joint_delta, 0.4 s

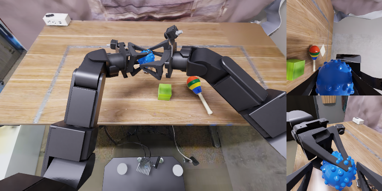R joints -31 29 41 -99 -49 27 30, 546 -7 198, 35 90 -25, 93 -36 -1, 79. L joints 18 -2 -11 103 86 36 -60, 559 -4 189, 36 -91 -18, 7 -16 98, 48. Torso joints 13. Base. Camera 218 21 513, 50 -3 -87, -2 -100 2

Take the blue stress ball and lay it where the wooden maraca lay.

R529584465467433524490501 L502449499542483508467455 B500500499
